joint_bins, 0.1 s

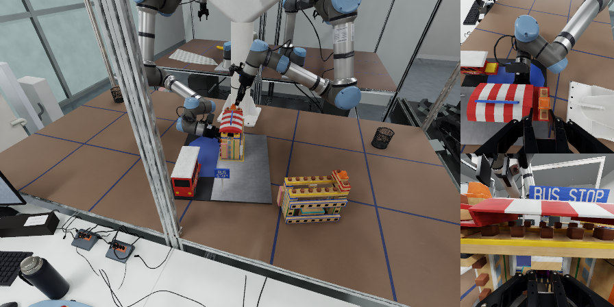R joints 28 -47 75 -170 -123 192, 385 70 80, -20 95 -22, 98 21 1, 26. L joints -23 -122 -127 -85 -106 -4, 299 60 254, 7 -32 -94, -98 -21 0, 39. Camera 1442 365 842, -75 -23 -62, -29 96 0

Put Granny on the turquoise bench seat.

128 128 128 128 128 128 13 128 129 129 126 128 127 112
